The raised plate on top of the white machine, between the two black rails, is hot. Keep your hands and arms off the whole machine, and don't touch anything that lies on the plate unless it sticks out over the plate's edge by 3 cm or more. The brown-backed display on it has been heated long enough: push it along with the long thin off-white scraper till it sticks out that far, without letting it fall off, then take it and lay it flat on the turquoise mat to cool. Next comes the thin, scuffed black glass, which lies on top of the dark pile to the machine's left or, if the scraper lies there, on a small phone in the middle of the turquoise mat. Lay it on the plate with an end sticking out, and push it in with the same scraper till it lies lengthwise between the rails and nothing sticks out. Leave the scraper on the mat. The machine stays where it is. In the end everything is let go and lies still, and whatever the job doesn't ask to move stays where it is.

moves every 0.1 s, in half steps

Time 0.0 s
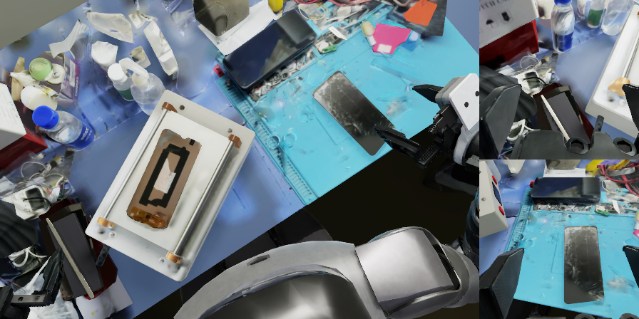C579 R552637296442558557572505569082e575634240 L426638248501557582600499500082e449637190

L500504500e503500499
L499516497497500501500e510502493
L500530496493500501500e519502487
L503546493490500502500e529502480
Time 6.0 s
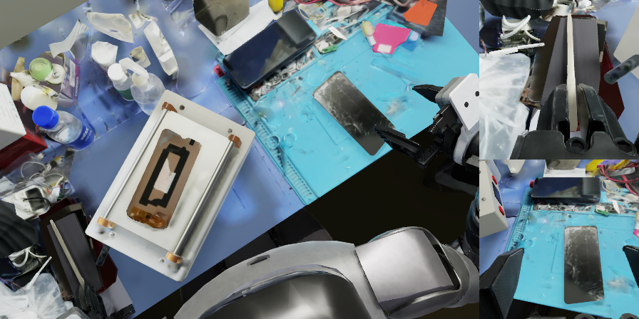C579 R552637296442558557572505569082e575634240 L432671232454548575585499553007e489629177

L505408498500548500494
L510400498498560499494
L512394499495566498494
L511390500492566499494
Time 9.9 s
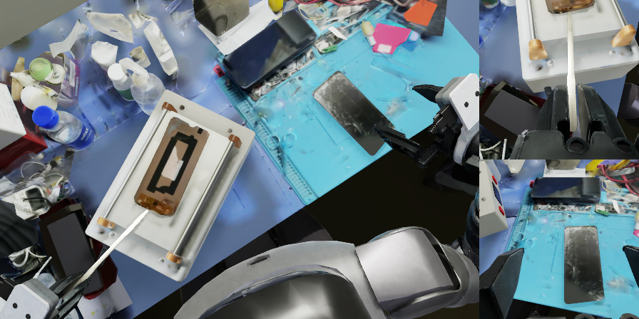C579 R552637296442558557572505569082e575634240 L444645238546568557578499438007e450601176

L517504530
L516504529
L516504529
L518502528
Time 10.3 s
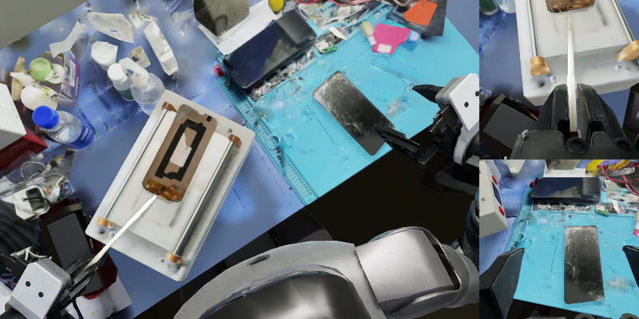C579 R552637296442558557572505569082e575634240 L447646244546568557578499438007e447600178

L518502528
L516502529
L516502529
L510502517
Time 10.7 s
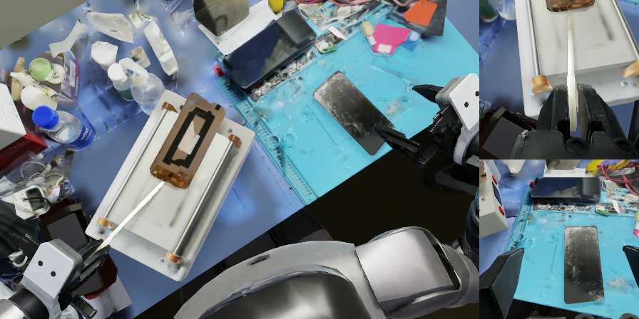C579 R552637296442558557572505569082e575634240 L450646249546568557578499438007e444600181

L506502507
hold
hold
hold
hold
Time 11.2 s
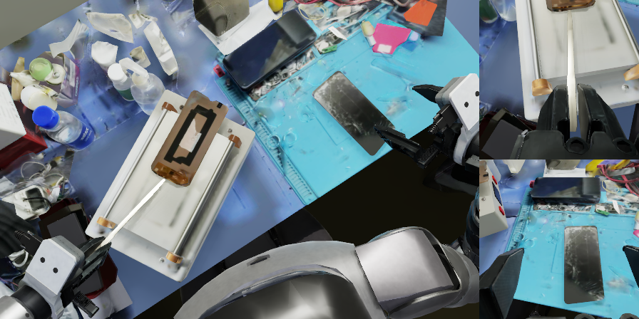C579 R552637296442558557572505569082e575634240 L450646250546568557579499438007e443600181

R488502503499488497500 L499494493
R473504506498478495500 L497486488
R450510508496460489500 L493466490501500498494
R432514509495446487500 L491450496502500496494
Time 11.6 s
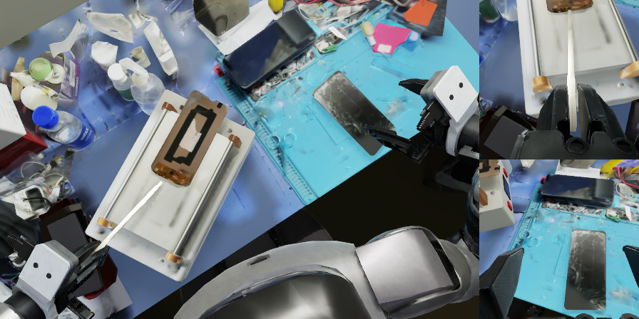C579 R546638298436561546561503579082e576632244 L449643248546568557579498438007e444599181

R420518508495436482500e520458553 L464464527510486493494
R414520505496434480500e518450563 L436486555517470490494
R407520502498432479500 L425502565519462491494
R407520502504434477500 L427508559517460492494
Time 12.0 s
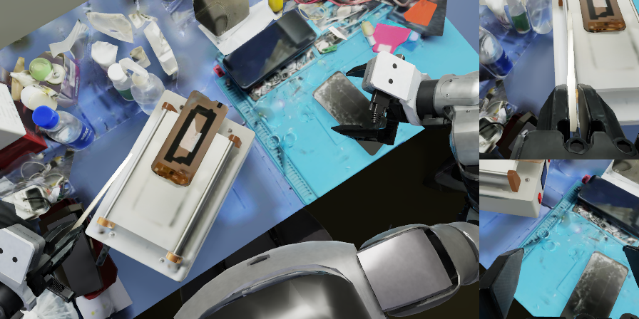C579 R531640300431570519524497597082e578625257 L440640257540561569587499451007e441600184

R414522501508436473500 L446504548509472495494
R419524501510438472500 L463500538502484496494
R420526502511438470500 L479498521501492498494
R423528501512440468500e449454584 L488498508
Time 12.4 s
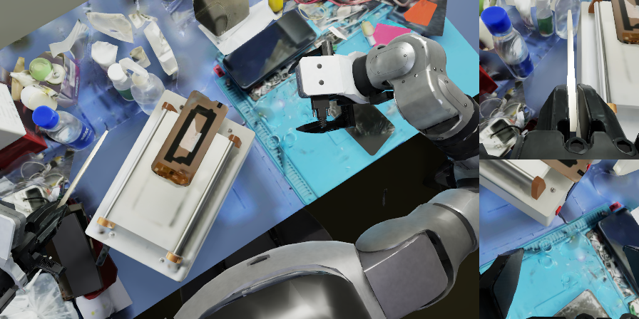C579 R515642300440580499482488598082e572618273 L435641263534559573591498459007e437600189

R425528501512440464500e435458582 L493496501
R428530499510442463500 L497494503
R430532499511442461500 L497494503
R435530504514444458500 L497494503
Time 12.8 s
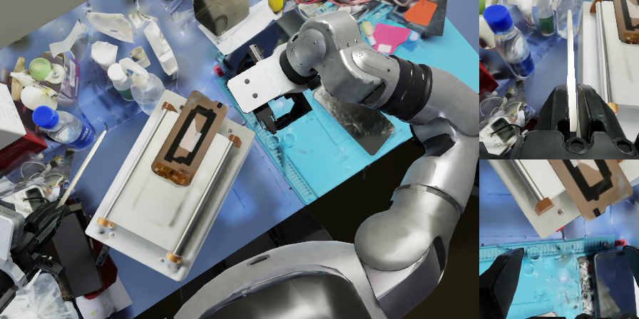C579 R500646299460591486444488582082e557612286 L434641263534559573591498460007e437600189

R437526509521446459500 L497496501
R440524512524446460500e396458532 L497496501
R445518515527450464500e405454521
R450514513525454468500
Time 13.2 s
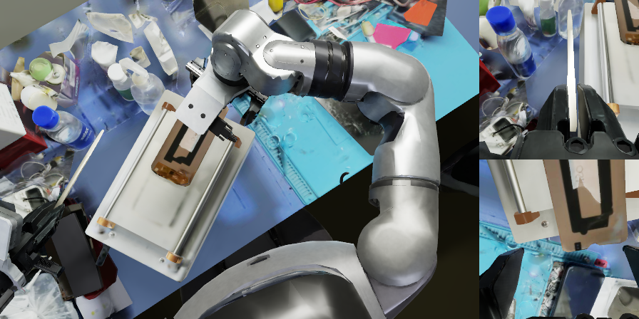C579 R488650300487599490418494556082e539607292 L434641263533559574592498460007e437600188

R462508511520466476500
R471498516518476484500
R483490514514488493500
R488488512509494500500e487476499
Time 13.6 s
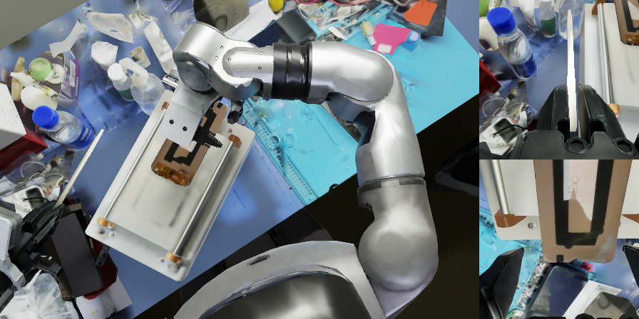C579 R485652301498600496410500544082e530605292 L434641263533559574592499460007e437600188

R491484509505498502500e496478500
R489486504
R490486502
R489484504
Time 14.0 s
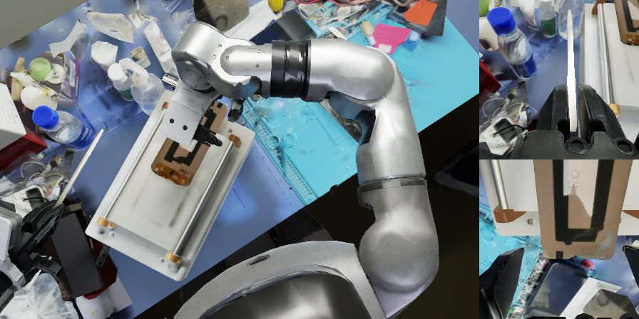C579 R485652301499600497410500544082e530603292 L434641263533559574592499460007e437600188

R490486502
R493490501
R496494500
hold
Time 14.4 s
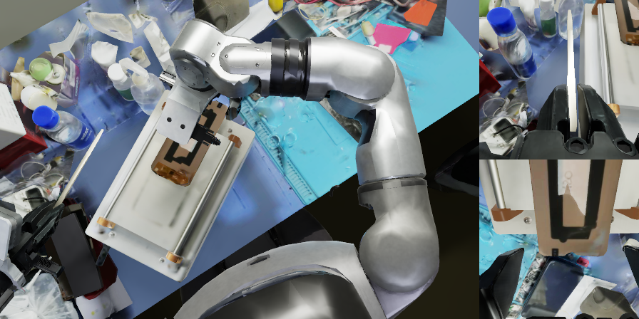C579 R484650302497600498410498543082e529603292 L434641263533559574592499460007e437600188

hold
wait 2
R500508504
R501516507503500499500
R502524505
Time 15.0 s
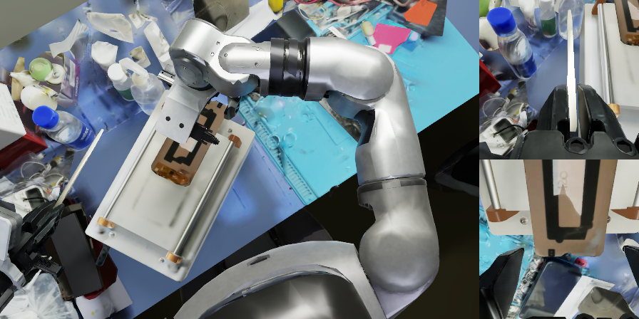C579 R483651302496600498410497543082e529603292 L434641263533559574592499460007e437600188

R505530502
R505530502e500494500
R505530502e498490499
R507522499
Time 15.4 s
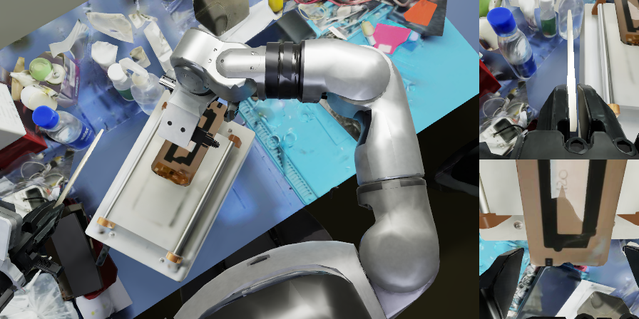C579 R483655302496600500410497543082e529603292 L434641263533559574592499460007e437600188

R508514501
R506506501
R504504502
R504502502500500500477
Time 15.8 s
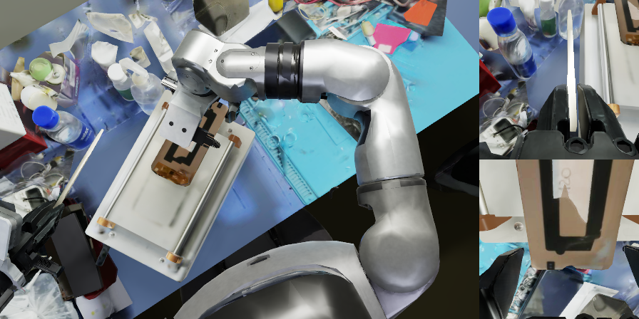C579 R483656302497600499410497543076e529603292 L434641263533559574592499460007e437600188

R504502500501500498477
R504502500500500500488
R504502502500502500492
R502502501500500500492
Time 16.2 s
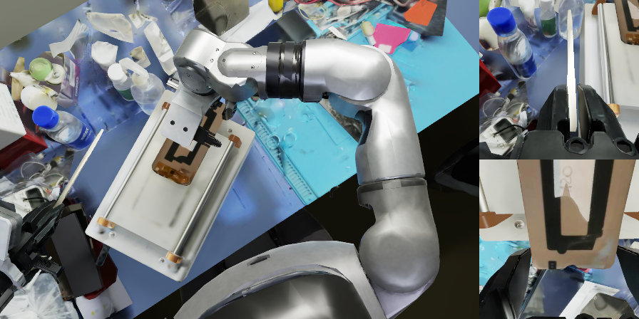C579 R484656303497600499410497544068e529603292 L434641263533559574592499460007e437600188

R500502500498500499492
hold
hold
hold
